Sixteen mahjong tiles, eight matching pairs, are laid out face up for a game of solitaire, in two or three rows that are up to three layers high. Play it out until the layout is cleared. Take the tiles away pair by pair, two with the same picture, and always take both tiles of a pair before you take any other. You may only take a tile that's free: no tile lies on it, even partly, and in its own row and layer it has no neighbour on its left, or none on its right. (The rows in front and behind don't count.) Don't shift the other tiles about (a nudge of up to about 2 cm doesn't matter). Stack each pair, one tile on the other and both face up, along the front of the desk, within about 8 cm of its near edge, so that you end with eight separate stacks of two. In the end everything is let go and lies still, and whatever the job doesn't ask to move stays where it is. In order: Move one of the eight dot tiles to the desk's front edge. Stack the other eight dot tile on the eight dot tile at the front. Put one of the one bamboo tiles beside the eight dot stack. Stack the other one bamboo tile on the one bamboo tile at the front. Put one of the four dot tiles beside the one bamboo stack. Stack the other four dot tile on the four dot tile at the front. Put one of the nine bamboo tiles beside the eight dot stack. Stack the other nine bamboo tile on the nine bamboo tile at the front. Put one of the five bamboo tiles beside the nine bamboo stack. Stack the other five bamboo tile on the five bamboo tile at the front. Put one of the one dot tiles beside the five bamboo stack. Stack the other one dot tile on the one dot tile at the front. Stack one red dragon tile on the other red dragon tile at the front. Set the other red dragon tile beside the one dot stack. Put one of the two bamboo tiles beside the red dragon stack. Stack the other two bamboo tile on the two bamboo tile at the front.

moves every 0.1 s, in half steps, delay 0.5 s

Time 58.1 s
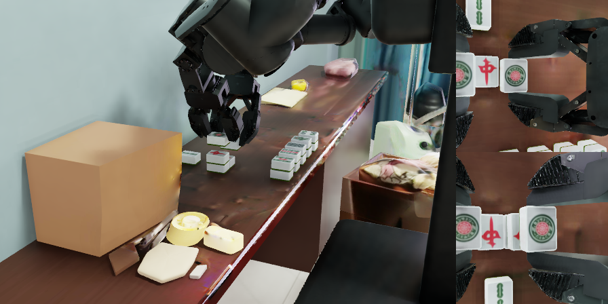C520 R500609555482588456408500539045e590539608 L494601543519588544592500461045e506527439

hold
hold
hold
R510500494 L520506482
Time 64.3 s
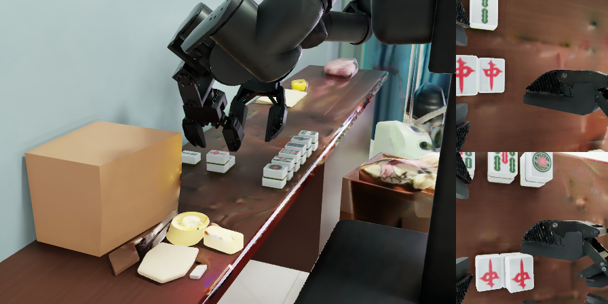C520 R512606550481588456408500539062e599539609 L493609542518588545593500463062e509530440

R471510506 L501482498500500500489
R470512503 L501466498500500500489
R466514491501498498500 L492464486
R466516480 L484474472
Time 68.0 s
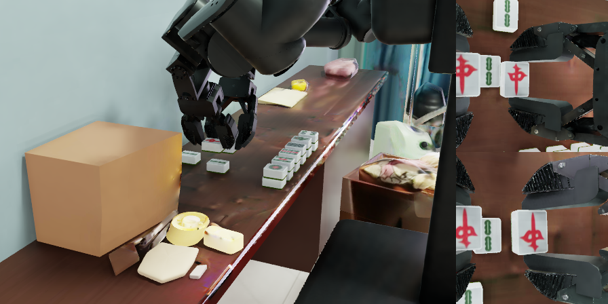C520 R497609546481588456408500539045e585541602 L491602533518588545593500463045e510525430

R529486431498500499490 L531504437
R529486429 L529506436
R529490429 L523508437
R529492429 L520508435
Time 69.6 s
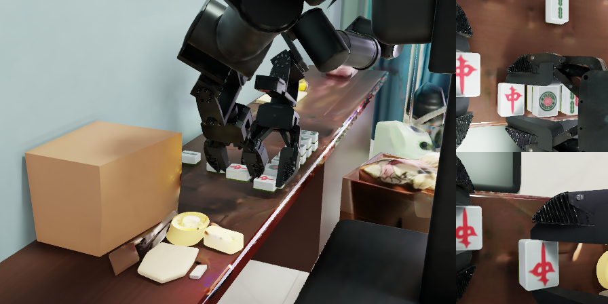C520 R518616506481588456408499540045e592549581 L505604496518588545592501461045e520500402

R495446520501500503495 L531510518
R500446539499500502494 L537510531500502500490
R499460560501500503495 L541510548
R496470565 L543512553
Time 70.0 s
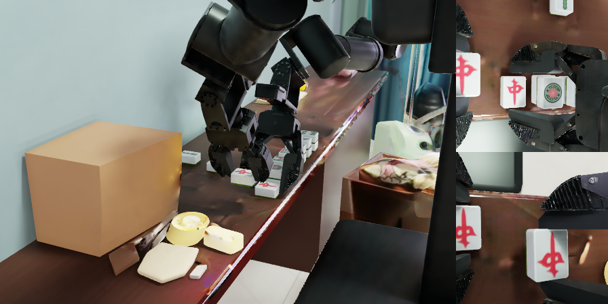C520 R519619505481588456408501540058e593550580 L507606494519588544592500461045e520500402

R493484563 L538512550
R485490556 L531512546
R478494552 L515518525
R474494547 L508520510
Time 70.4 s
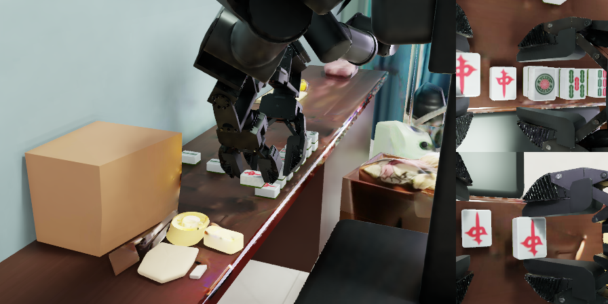C520 R520610511482588456408501540057e592548586 L513608498519588544592500461045e521504403

R472496544 L499518497500500500518
R470498543 L501510498500502500518
R468498542 L501486498500500500515
R469498540 L501464498500500500507
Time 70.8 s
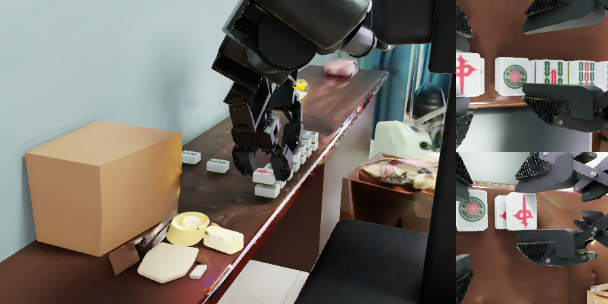C520 R519608523481588456408500540056e594546595 L519610508519588544592500460045e523514408

R469498540 L488466516
R469498540500498500500 L478482529
R468498542 L465492547501498503500
R467498543 L456498551
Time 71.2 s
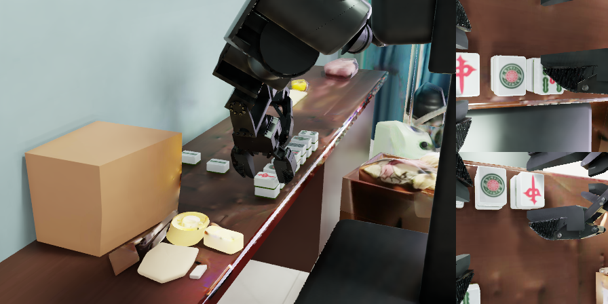C520 R515607531481588456408500540056e594544600 L519612508519588544592500460058e523515409

R469498540 L456500555500498500500
R469498540 L455502557
R471498541 L454500558
R470498543 L454500558501498503500
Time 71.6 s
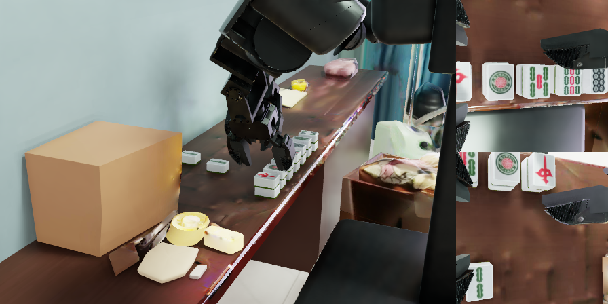C520 R509607538482588455408501539056e592542603 L517607512520588544592500460062e522516410

R470498538 L454502554
R475498534 L462502547
R481496524 L471502534500498500500
R486496520 L476500528
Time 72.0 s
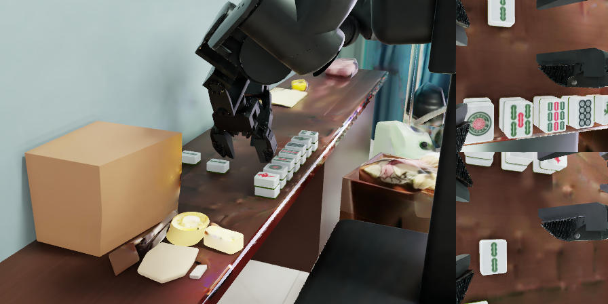C520 R504607546482588455408501539056e590540606 L509607523519588544592499461062e518524420

R485496517 L479502523
R488498516 L482502522
R487498513 L485502517
R491498511 L490502513
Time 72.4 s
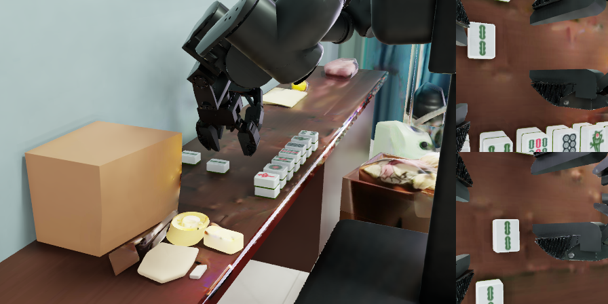C520 R500607552482588456408501539056e588538608 L501607533518588545592500462062e514529430

R492494509 L492498509
R493492508 L493496508
R491490507 L492494509
R491490507 L491494507
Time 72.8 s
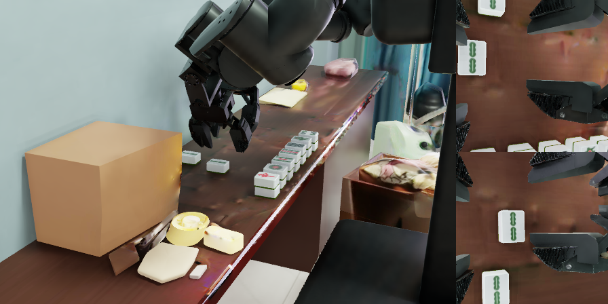C520 R498607555482588456408500539056e587537609 L497606538518587545593500463062e512530435

R494492506 L495496504
R496496502
R497496501
R496496500
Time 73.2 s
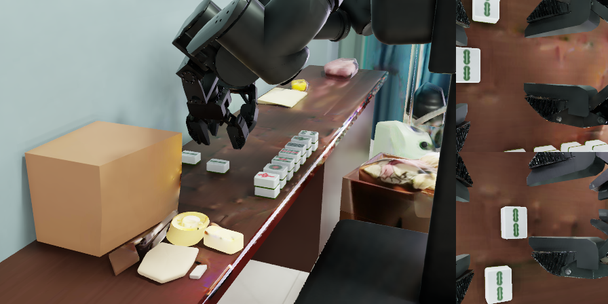C520 R497606557482588456408501539056e587537610 L495605540518587545593500462062e511530437

R496496500
R497496501
hold
hold
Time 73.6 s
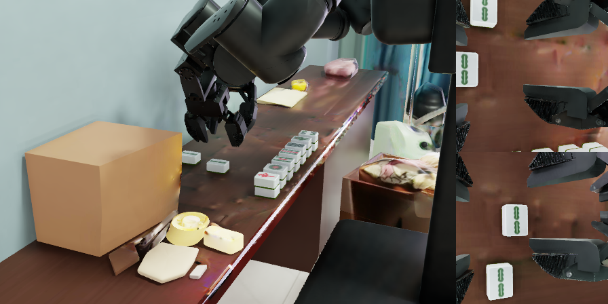C520 R497605557482588456408500539056e586536610 L495605541518587545593500462062e510530438

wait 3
R489502503 L496520502500498500500
R483504506 L494540506
R475506506 L497554505
R473508507 L500558504
R470508508 L499548502
R470508508 L503538499
R469510505 L503522499500500500471
R469510505 L503510499500500500471
R469510500 L502502501500500500477
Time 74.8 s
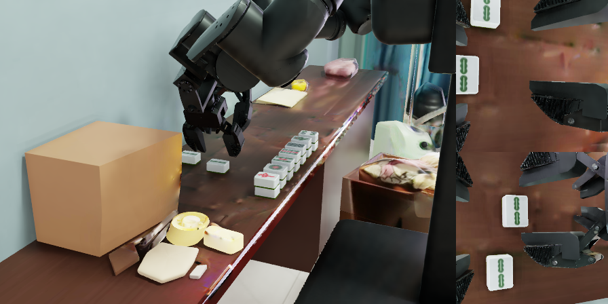C520 R493606559481588456408500539056e584536610 L493612542517588545593500463062e511532440

R470510496 L503500499500500500489
R469512489 L503482499500500500489
R470514484 L503464499500500500489
R469516477 L506460482
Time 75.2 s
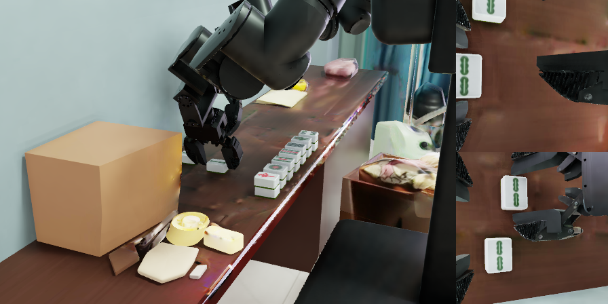C520 R487608561481588456408500539056e579536608 L493618542518588545593500463051e512534442

R470518473 L509466466
R476526474 L519478448
R483532481 L527480446500502500490
R494536490 L528482442
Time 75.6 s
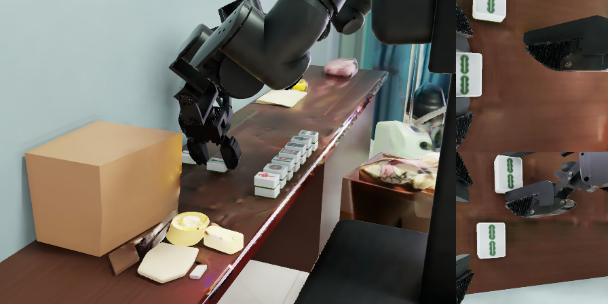C520 R481610560481588456408500539056e573535605 L493617542518588544593500463045e512533441

R498534496 L529482440
R501522498500500500477 L531484440501502498490
R501510498500498500477 L532484442
R500504496500498500482e493492508 L530486441
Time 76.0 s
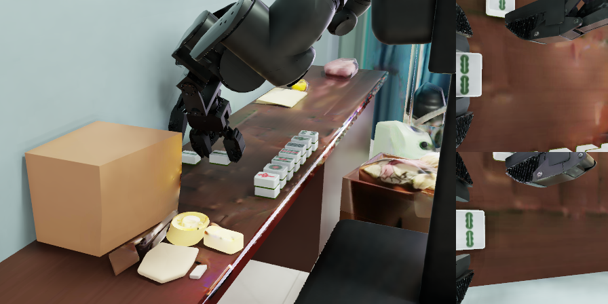C520 R475614555481588455408500539056e567535600 L496611535517588544593501463045e513530433

R502502497500500500490e494492510 L533488441
R503486502503500499489 L534490443498502499490
R502472501501500498489 L530494450
R498470496 L521494468
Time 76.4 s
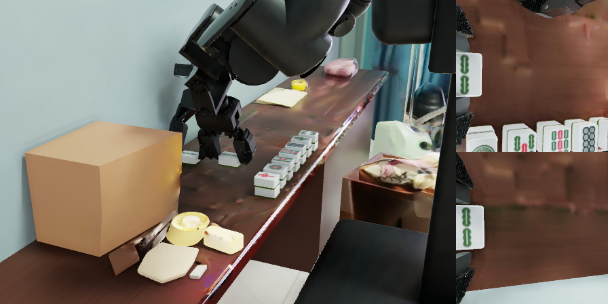C520 R474619555481588456408500539048e566536597 L501607523518588544592501462045e516523421

R499480495 L516496473
R504486493 L516494477
R505488491 L516496477501502498490
R504492493 L515496483
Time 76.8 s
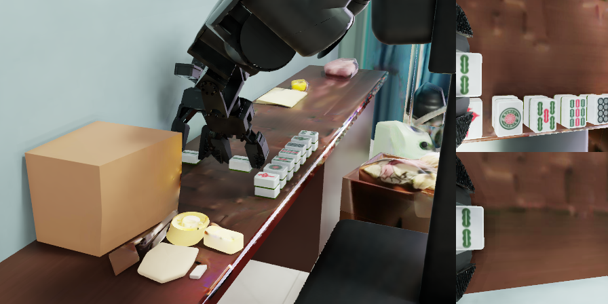C520 R475617554482588456408501539045e566535599 L507605511518588544592500461045e519515411

R506498494 L509496489
R507494492 L509488489
R510490487 L511482486
R506492490e501496510 L509488489
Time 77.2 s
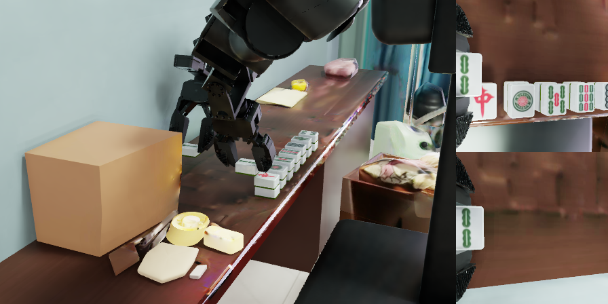C520 R475613553482588456408500539045e566534600 L510605505519588544592500461045e521510407

R506498494e499494509 L505494496
L503496502
L502498501
hold
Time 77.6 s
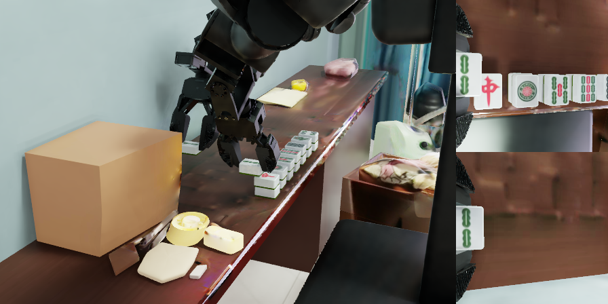C520 R476611552481588456408500539045e566534601 L511603503519588544592500460045e521506405

hold
hold
hold
R512498479 L504514493
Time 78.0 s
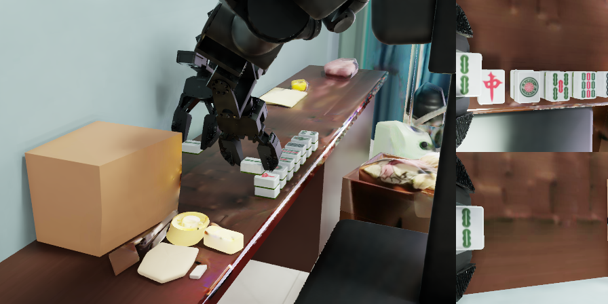C520 R477611551482588456408501539045e567534602 L512602501519588544592500460045e521504403

R525494459 L508528484
R538494441 L510546476
R542494437 L510552476
R543492432 L510554480
R543492432 L510552483
R543492432 L508540491
R542492434 L505530496
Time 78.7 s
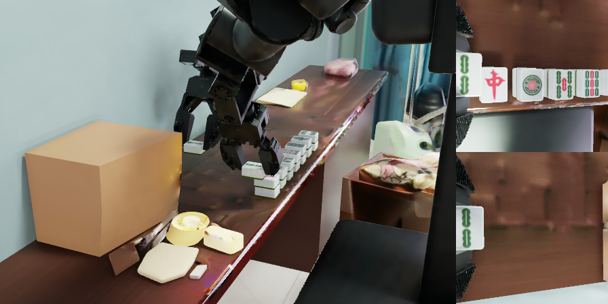C520 R479610547481588456408500540045e568535601 L513606500519588544592500460045e522505403

R542492434 L502516501500500500518
R543492435 L503508499500500500518
R544492433 L503484499500500500515
R544492433500500500490 L501464498500500500507
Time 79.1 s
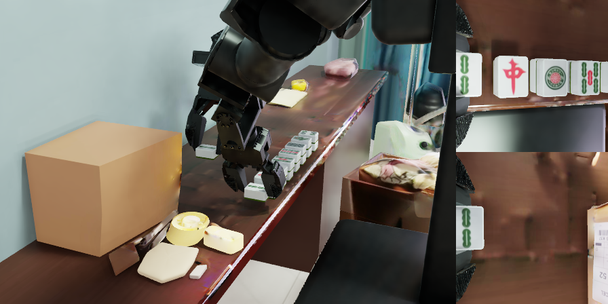C520 R487608535481588456408500540045e571538598 L514616496519588544592500460045e524508404

R543492432 L492458486502502501523
R543492432 L486464468500502500521
R542494434e504510470 L482472456497500501517
R540496433 L481474458499500502508
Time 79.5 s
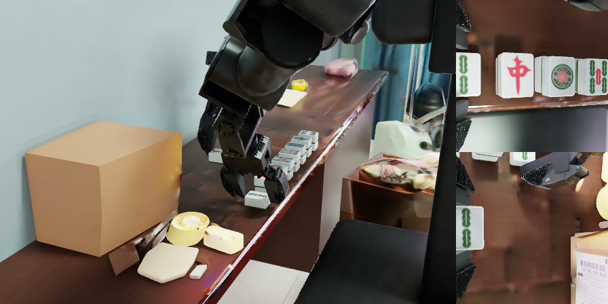C520 R495606523481588456408500540045e573541593 L514618496519588544592500460058e524509404

R538504432 L483476458
R538510432 L483478458
R539530446 L486480466
R536546459 L487480471
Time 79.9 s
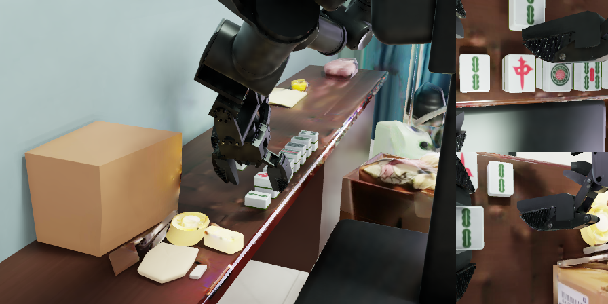C520 R503605511481588457408500540045e574544586 L512611492519588544592500460078e523500401

R522544478 L490480478
R511530490 L492478479
R502516497500502500518 L494478483
R502508497498502499518 L495476485
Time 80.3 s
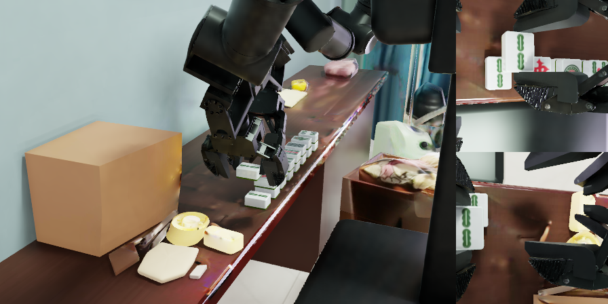C520 R510606498480588456408499540045e576546579 L509605484519588544591500459083e521490399

R502484497498500499515 L495476485
R501462498500500500507 L495476485
R499440497499500502523 L494476487
R498434496499500502521 L496478488
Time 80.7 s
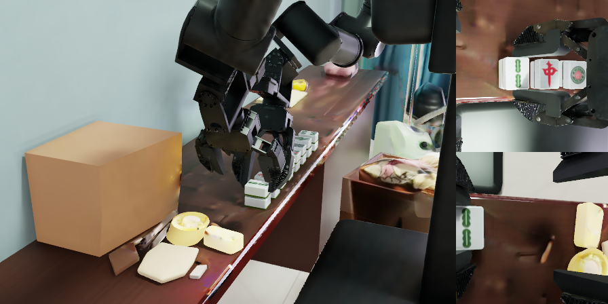C520 R513613494481588457408499540046e579547575 L507601479519588544592500460083e519482398

R496452495499500502517 L497486493
R496462495499500502508 L499488495
R501466498 L498488496
R498464496 L496488495
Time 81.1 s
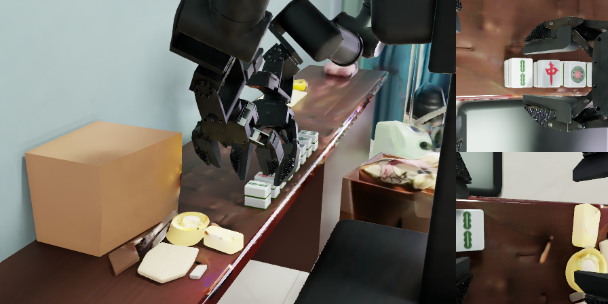C520 R514609494481588457408500540063e578547575 L506596476519588544592500460083e519475398

R498470496 L499490497
R498476496 L499492497
R499482497 L499494497
R502484497 L499494497
